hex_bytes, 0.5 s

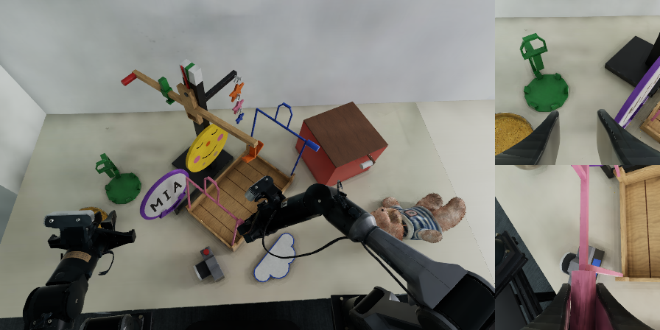R 7 680 204, -69 73 -4, 54 54 65, 16. L -308 625 208, -7 56 82, 100 1 7, 24. Camera 895, 2 88 48, 100 -2 0

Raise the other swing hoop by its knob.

7A26F78998A77ED864FFF800800800800800800C29
